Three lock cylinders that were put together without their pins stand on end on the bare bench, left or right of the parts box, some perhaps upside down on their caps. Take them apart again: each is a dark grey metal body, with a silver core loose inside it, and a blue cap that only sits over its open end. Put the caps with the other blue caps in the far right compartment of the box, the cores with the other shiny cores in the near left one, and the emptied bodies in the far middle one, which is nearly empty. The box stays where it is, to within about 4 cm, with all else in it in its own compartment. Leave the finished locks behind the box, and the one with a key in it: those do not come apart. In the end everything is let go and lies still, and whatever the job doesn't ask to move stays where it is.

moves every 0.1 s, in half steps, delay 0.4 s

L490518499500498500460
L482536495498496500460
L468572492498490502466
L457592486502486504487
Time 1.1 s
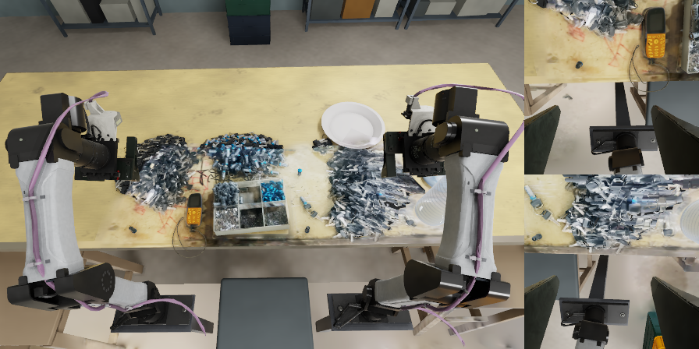C559 R583647344498589546600501502087 L407646341500589546600500499087

L451614479500482504493
L449626477498480504500
L449632479496480504500
L449634479494478504500
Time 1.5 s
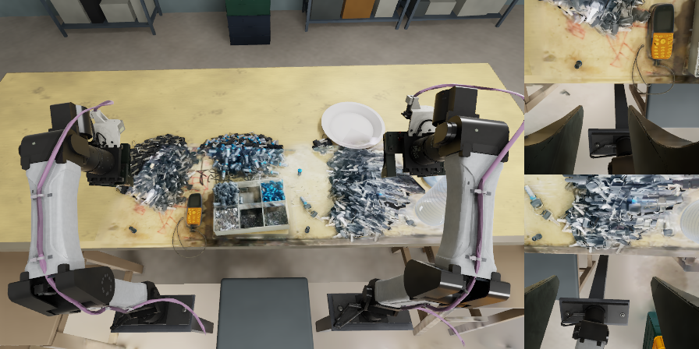C559 R583647344498589546600501502087 L404657342499590543600500503039

L449628479496478502500
L449624479496478502500
L455604482496482502500
L461592484494484500500
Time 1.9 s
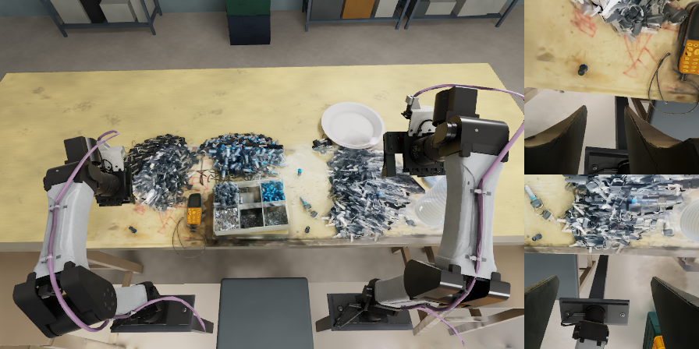C559 R583647344498589546600501502087 L396681339494591541599501514035

L467562488496490500500
L472540491498494502500
L482518497
L488506499
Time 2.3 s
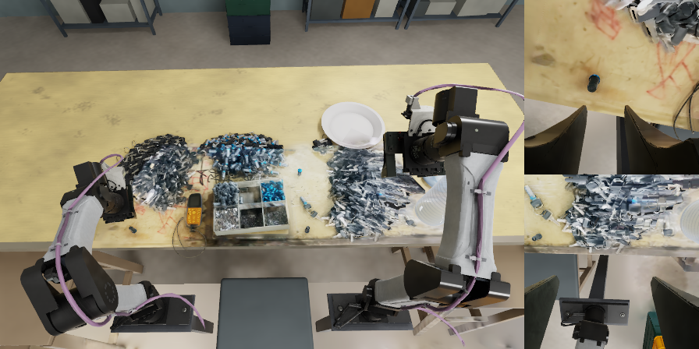C559 R583647344498589546600501502087 L389702337489592538597502524035

L490502501
L488500501
L490500501
L490500501
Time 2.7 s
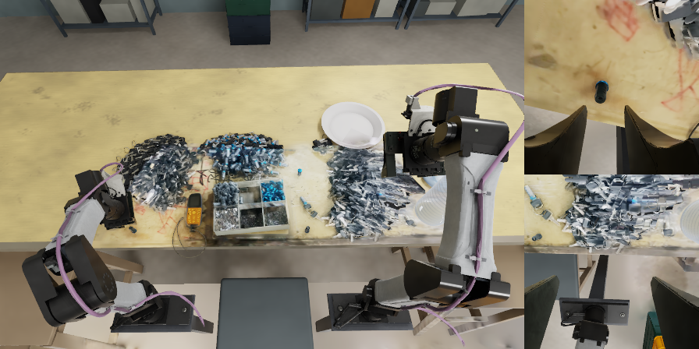C559 R583647344498589546600501502087 L387709335488593536596502528035

L492500500
L494500500
hold
hold
hold
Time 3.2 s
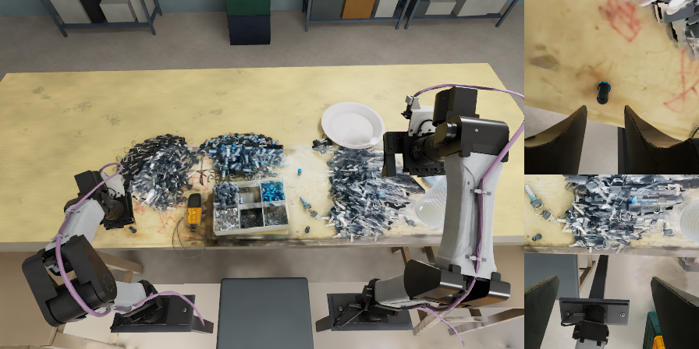C559 R583647344498589546600501502087 L386709335487592536596502527035

hold
L500520498492498496500
L498538496486498493500
L498548494481498489500
L496542500483500491500
L494522508492500494500
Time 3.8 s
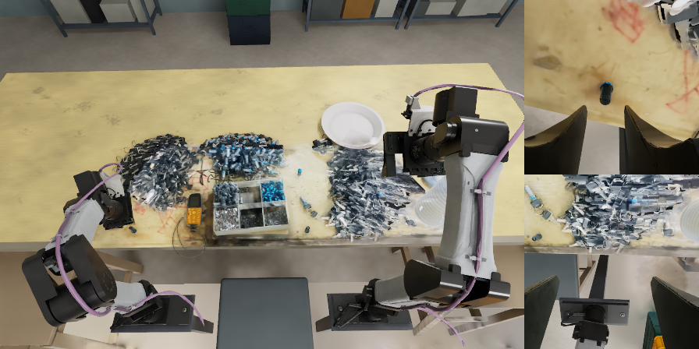C559 R583647344498589546600501502087 L385709335487592536596503527035

L491504517
L489488521
L489484523506500504500
L489482523506500502500
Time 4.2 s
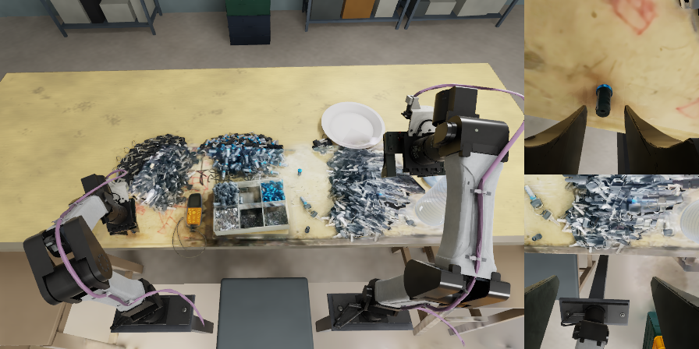C559 R583647344498589546600501502087 L386719332493597523596500528035

L489482523506500502500
L491484522506500502500
L493484518506500502500
L495488514
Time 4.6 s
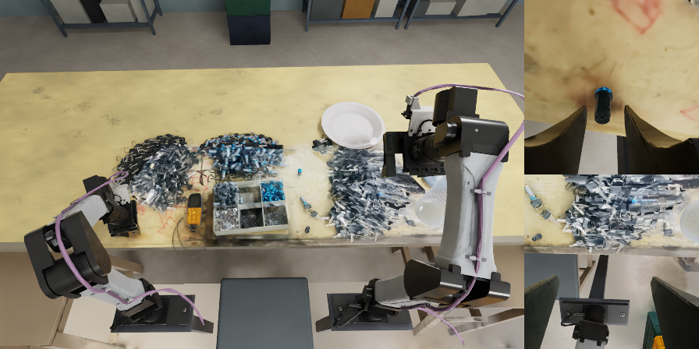C559 R583647344498589546600501502087 L386721331494597522596500528035

L498492508
L498496504
hold
hold
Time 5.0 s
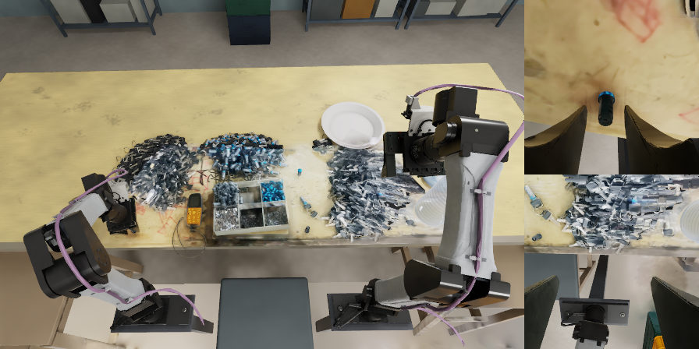C559 R583647344498589546600501502087 L385719333493597523596500528035

hold
L500500500500500500472
L500500500500500500472
L502500500500500500485
L500500500500500500495
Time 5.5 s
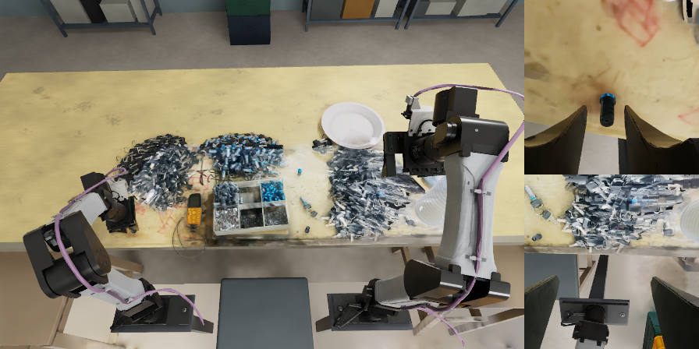C559 R583647344498589546600501502087 L385719334493597524596500528035

L500500500500500500495
L502500500500500500495
L504498496
L506496492
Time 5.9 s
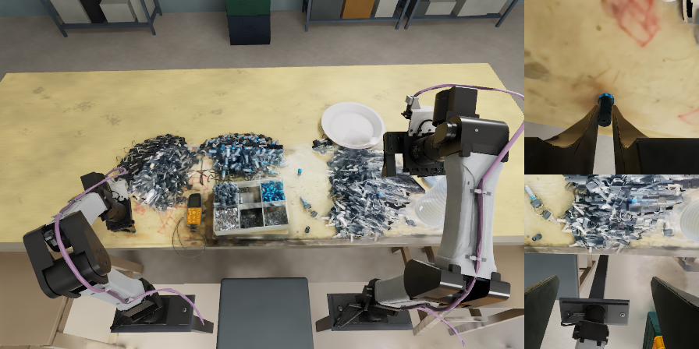C559 R583647344498589546600501502087 L385719334493597524596500528013

L506488492504500502490
L506478492508500504490
L506470492510500505490
L507472488510500505490
L511478483508500506490
L511480479508500506490
L509476485510500505490
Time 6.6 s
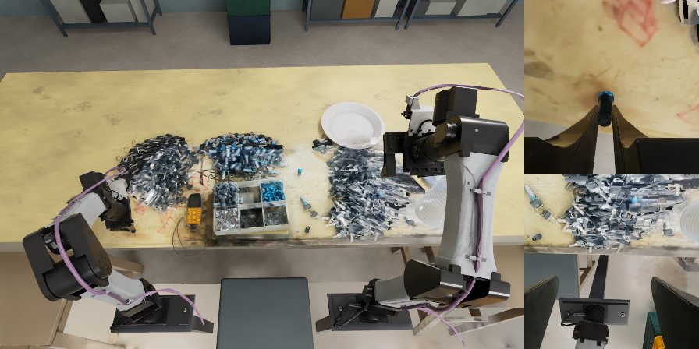C559 R583647344498589546600501502087 L384716335491596527596501528013

L507472490510500507490
L507484490506500504490
L509498485
L509508485
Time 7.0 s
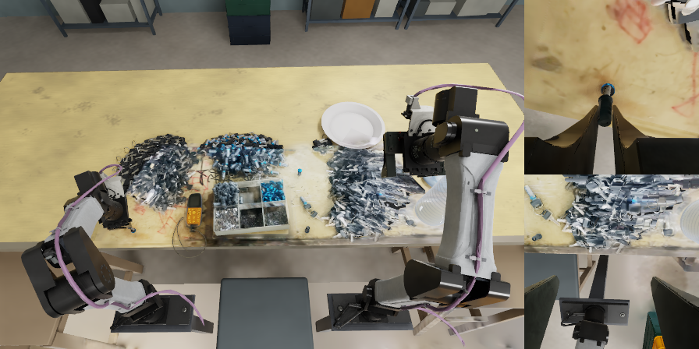C559 R583647344498589546600501502087 L384711335487593534596503528013

L509508483
L509508483
L509508483
L507506488
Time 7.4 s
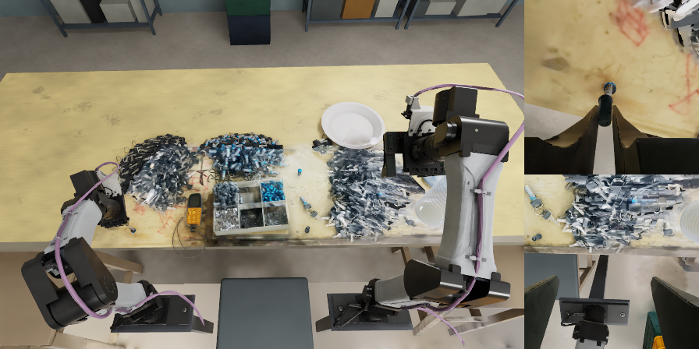C559 R583647344498589546600501502087 L384707336485591538596504528013

L504504494
L502502498
hold
hold
hold
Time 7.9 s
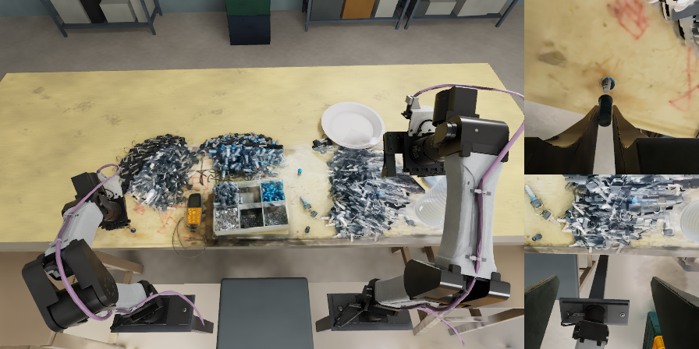C559 R583647344498589546600501502087 L385708334486592537596504528013

L512482503500504500490
L522464507500508500490
L555436525502526500490
L581408552508540504490
L610400570512554503490
L626408574514558501490
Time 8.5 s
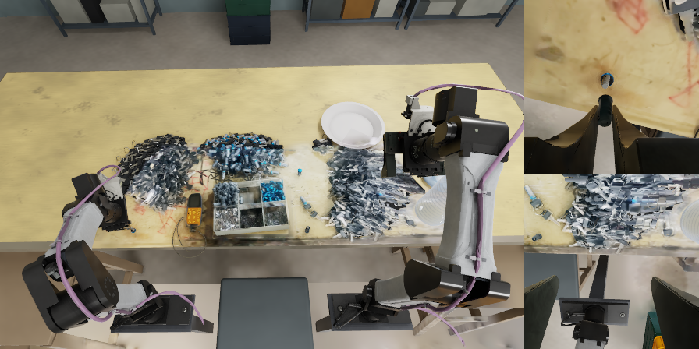C559 R583647344498589546600501502087 L386708332487593535596503528013

L640428569510562499490
L648440566508562498490
L654458568504562496490
L658472566502562496490
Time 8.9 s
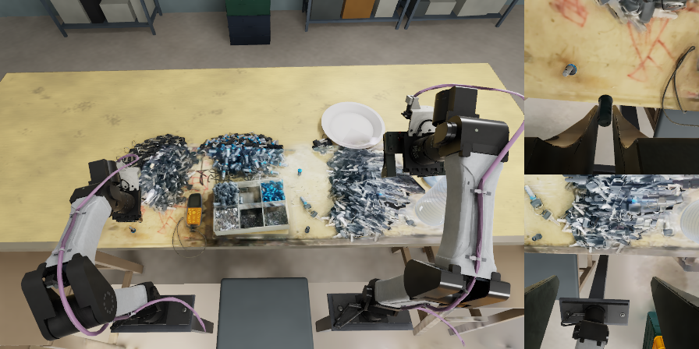C559 R583647344498589546600501502087 L401697336495593536600503505013

L659486562500564496490
L661492560500564496490
L661506560500566496490
L663516560502568496490
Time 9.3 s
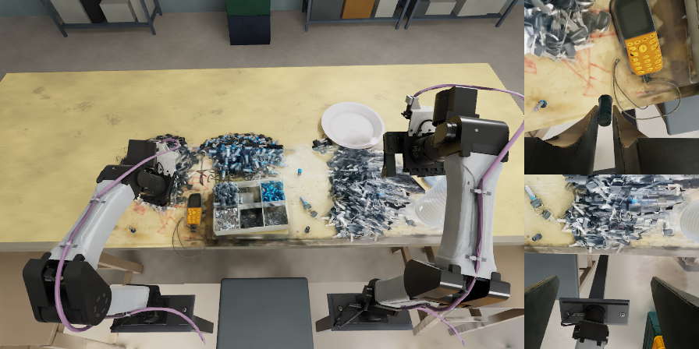C559 R583647344498589546600501502087 L426688346509592538595503470013

L661534556502568496490
L661548556502570494490
L647568552502566494490
L633582547504564492490
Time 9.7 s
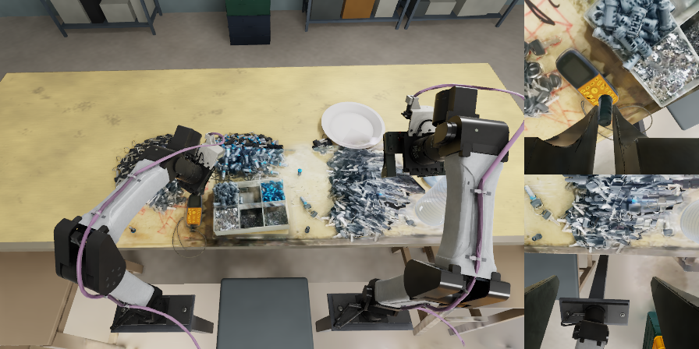C559 R583647344498589546600501502087 L451688355522592532579502439013

L600586535502550494490
L577582526502538494490
L551562517502524494490
L537544512502516494490
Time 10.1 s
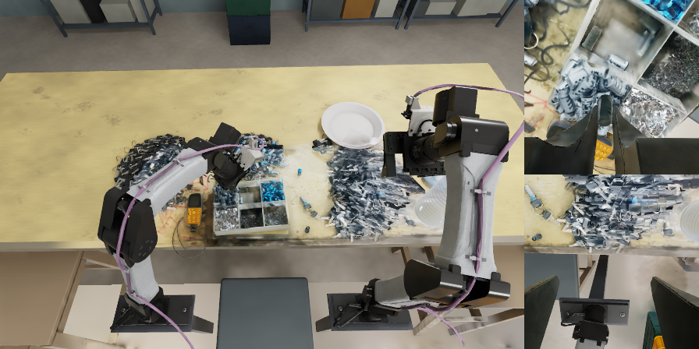C559 R583647344498589546600501502087 L474698362532592522555501416013

L524526507502510496490
L520524501498508496490
L518526495496508498490
L516526495496506498490
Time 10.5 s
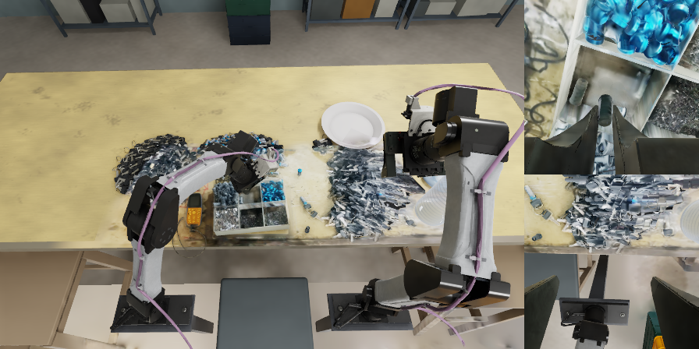C559 R583647344498589546600501502087 L483710366536592517540501409013

L516526495496506498490
L516526493496506498490
L512524491494506500490
L508514494
